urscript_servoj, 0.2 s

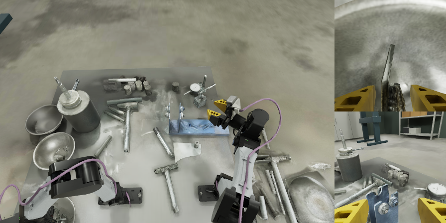R joints -27 51 36 15 -75 0, 272 -187 324, 66 75 -1, 75 -66 -1, 50. L joints 111 90 49 -32 5 16, -101 526 49, -2 30 -95, 100 8 1, 35. Camera -178 14 958, 57 -1 -82, -3 -100 -1
servoj([-0.4703, 0.8954, 0.6223, 0.2619, -1.3147, -0.0029]) # right
rq_move(119) # right
servoj([1.9424, 1.5710, 0.8576, -0.5663, 0.0910, 0.2788]) # left
rq_move(161) # left

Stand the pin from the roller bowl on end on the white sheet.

servoj([1.9415, 1.5459, 0.8833, -0.6247, 0.0904, 0.2864]) # left
rq_move(149) # left
